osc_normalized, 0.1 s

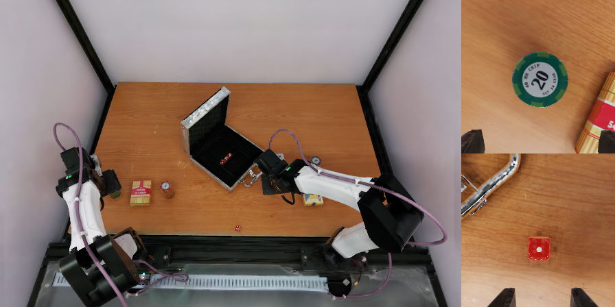R 235 -132 62, 38 3 -92, 12 -99 2, 26. L 194 419 117, 36 19 -91, 48 -88 1, 58. Camera -175 4 934, 52 1 -85, 1 -100 -1

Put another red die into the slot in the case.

[0.000, 0.000, 0.000, 0.000, 0.000, 0.000, 0.40, 0.000, 0.000, 0.000, 0.000, 0.000, 0.000, -0.32]
